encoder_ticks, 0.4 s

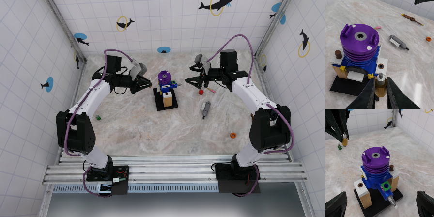R joints 12 94 73 -16 -54 -30, 393 -95 252, 32 88 -34, 94 -34 -1, 75. L joints -12 93 76 -34 52 32, 365 99 232, 23 -85 -48, -92 -35 18, 13. Camera -174 2 945, 49 4 -87, 0 -100 -4
2181,3112,2876,1872,1431,1708,75,1915,3110,2911,1665,2642,2416,13

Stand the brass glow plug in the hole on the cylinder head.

2175,3090,2861,1869,1407,1697,74,1867,3276,3072,1886,2755,2391,5
